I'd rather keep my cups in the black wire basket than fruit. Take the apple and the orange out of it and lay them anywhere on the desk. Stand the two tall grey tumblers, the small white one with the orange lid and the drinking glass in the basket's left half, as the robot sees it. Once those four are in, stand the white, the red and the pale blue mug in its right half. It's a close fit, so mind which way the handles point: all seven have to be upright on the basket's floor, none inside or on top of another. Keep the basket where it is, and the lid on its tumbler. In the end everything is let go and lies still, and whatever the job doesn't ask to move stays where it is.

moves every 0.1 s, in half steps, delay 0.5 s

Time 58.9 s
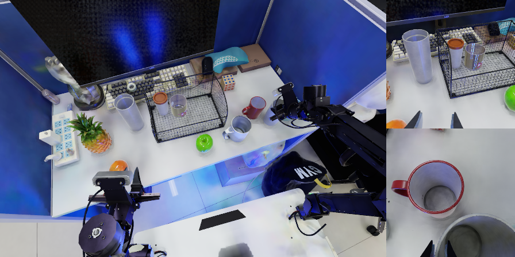C563 R583662356469574560588499547007 L459626283498530595600499503023

R500494500
hold
hold
hold
hold
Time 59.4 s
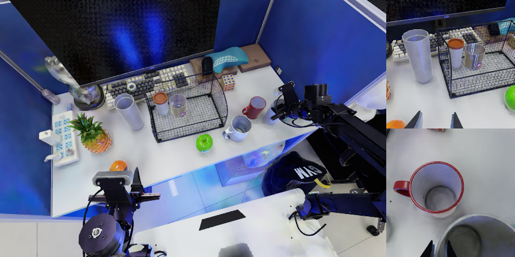C563 R584661356469574559588499547007 L459626283498530595600499503023

hold
R492472484
R484446465498498500494
R468418453
R459412447494496499494
R441416448494496499494
R428422456494496499494
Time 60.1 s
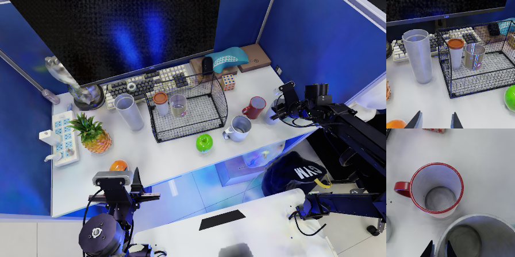C563 R583660355469574559588499547007 L459626283498530595600499503023

R412438462494496499494
R404450470496498499494
R396472470496498499494
R394480472496498499494
R389490475
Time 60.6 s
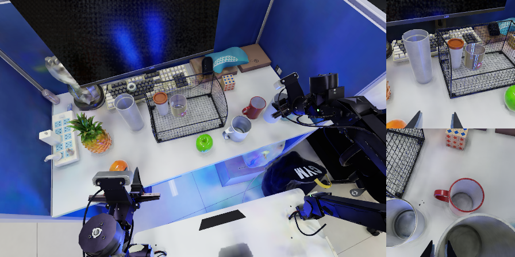C563 R572639346466574559586498551007 L459626283498530595600499503023

R386496478496500499494
R385502490498498500494
R384504503500498500494
R386506520500496500494
R386510530502496500494
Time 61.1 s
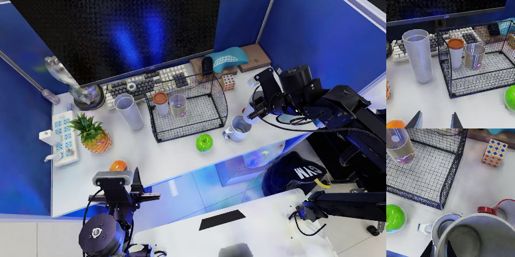C563 R546627338463574556582499557007 L459626283498530595600499503023

R390516539502496499494
R389522541502494499494
R397534541502494499494
R402546538502494499494
R422560526502494499494
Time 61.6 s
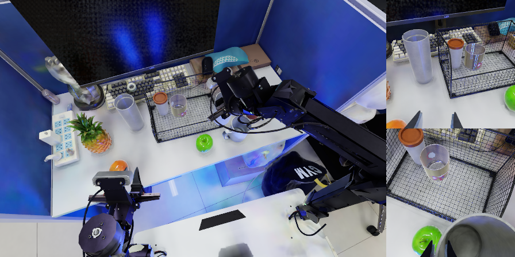C563 R517627338459574553579500561007 L459626283498530595600499503023

R440570516500494498494
R461556509
R474548506502496500494
R485526503
R491508502
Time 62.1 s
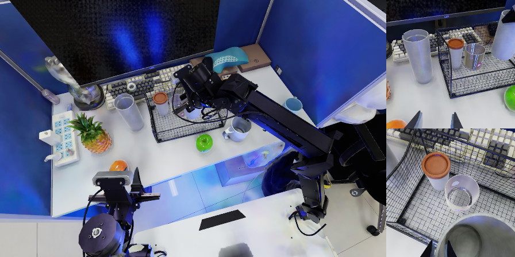C563 R491634346456573552576500565007 L459626283498530595600499503023

R495500503
R496500501
hold
hold
hold
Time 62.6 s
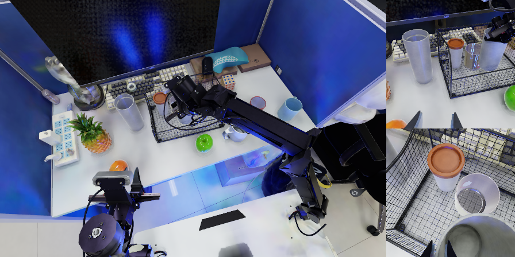C563 R485646348456574550575500566007 L459626283498530595600499503023

hold
hold
hold
R496520499
R492538498
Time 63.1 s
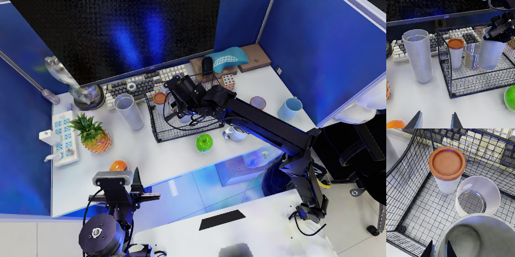C563 R484645348455574551574500567007 L459626283498530595600499503023

R491548496500498500494
R491540496
R494520499
R494510499503498503494
R494508499
R495512497
R496508499
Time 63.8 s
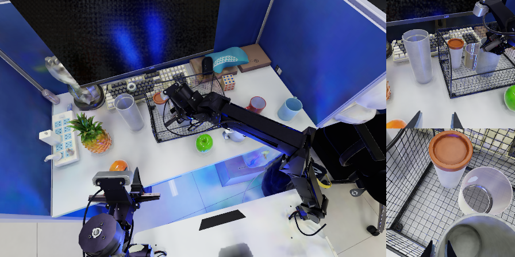C563 R483655347456575549574499567007 L459626283498530595600499503023

R496504501
R498504501
R498508500500500502494
R498508500
R498508500
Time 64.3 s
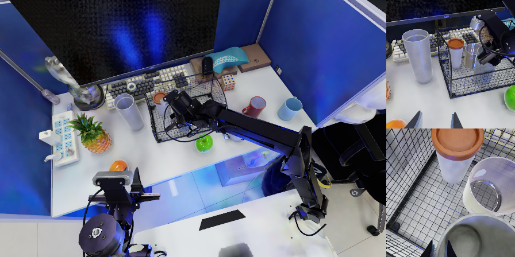C563 R482661346455575549573499568007 L459626283498530595600499503023

R498510500
R498506500
hold
hold
hold
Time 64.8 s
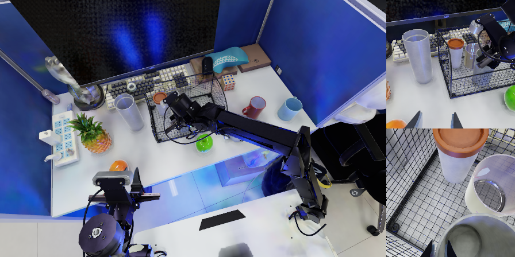C563 R481664346455574549573499569007 L459626283498530595600499503023

hold
R499500498500498500514
R498500500500498500513
R500500500500500500510
hold
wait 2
